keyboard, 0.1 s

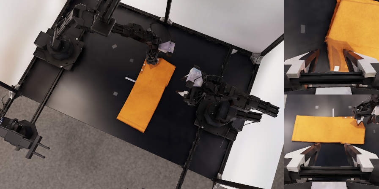R 172 1030 312, -65 71 28, 40 0 92, 55. L 81 1254 547, 23 97 -6, -25 -1 -97, 55. Camera 1281, 0 97 25, 100 0 0

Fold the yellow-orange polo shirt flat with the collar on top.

L> r1
